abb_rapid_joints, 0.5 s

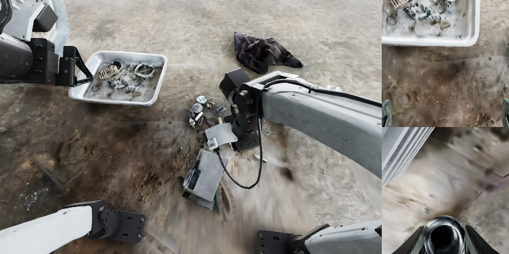R joints 31 100 67 -57 -3 -82, 258 -86 65, -2 6 -100, 92 40 1, 35. L joints 12 76 97 -84 6 10, 272 298 310, 46 0 -89, 1 -100 1, 98. Camera 52 -2 562, 44 10 -89, 11 -99 -5
T_ROB_R: MoveAbsJ [30.9,99.7,67.4,-56.9,-3.4,-82.3], vmax, fine, tool0;
T_ROB_R: g_MoveTo 34.7;
T_ROB_L: MoveAbsJ [12.5,76.4,97.0,-83.7,5.7,10.5], vmax, fine, tool0;
T_ROB_L: g_MoveTo 98.2;

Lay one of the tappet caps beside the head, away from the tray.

T_ROB_R: MoveAbsJ [20.9,78.7,45.6,-52.1,-16.5,-81.7], vmax, fine, tool0;
T_ROB_R: g_MoveTo 24.3;
